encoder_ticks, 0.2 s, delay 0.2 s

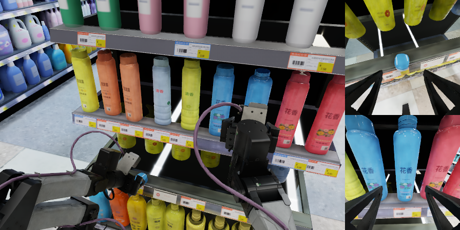R joints 26 32 44 -13 27 -1, 257 -190 384, 100 -2 -2, -2 -100 2, 84. L joints -7 46 6 1 6 5, 243 182 61, 74 -20 -64, -26 -97 0, 82. Camera -325 -160 765, 80 26 -55, 31 -95 0
2342,2412,2545,1904,2355,2039,84,1964,2576,2112,2056,2112,2105,82

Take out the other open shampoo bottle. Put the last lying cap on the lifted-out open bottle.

2264,2400,2546,1906,2267,2042,85,1964,2576,2112,2056,2112,2105,83
